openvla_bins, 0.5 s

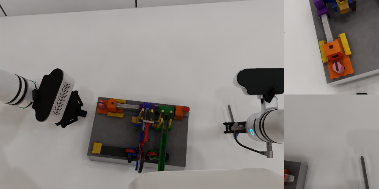R 221 80 748, -5 12 99, 100 -2 6, 5. L -148 46 772, 46 26 85, -32 94 -12, 0. Camera 753, 0 -43 -91

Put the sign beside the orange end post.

126 103 98 116 103 196 0 128 128 128 128 128 128 0
